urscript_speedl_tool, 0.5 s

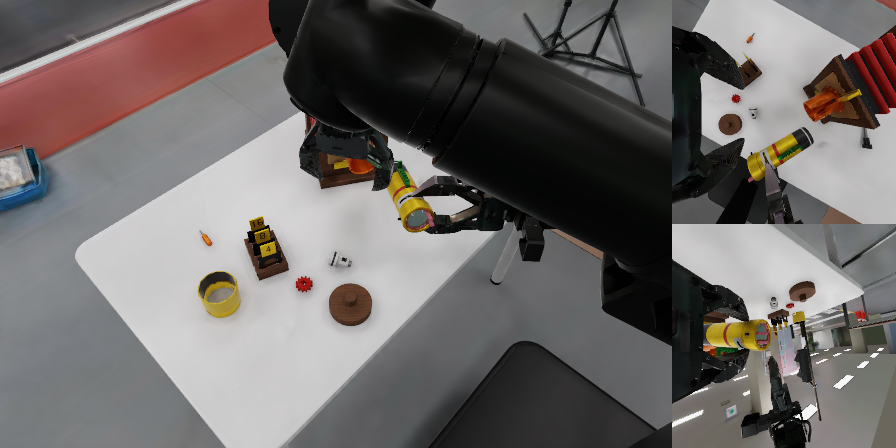R 140 660 583, -100 7 5, -6 -98 17, 54. L 17 610 575, 2 100 9, 97 0 -26, 90. Camera 789, 0 77 63, 100 0 0

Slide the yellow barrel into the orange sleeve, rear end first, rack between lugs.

speedl(in_tool([0.010, -0.027, 0.057, -0.04, 0.03, -0.22]), a=5) # right
rq_move(220) # right
speedl(in_tool([0.000, 0.000, 0.000, 0.00, 0.00, 0.00]), a=5) # left
rq_move(8) # left
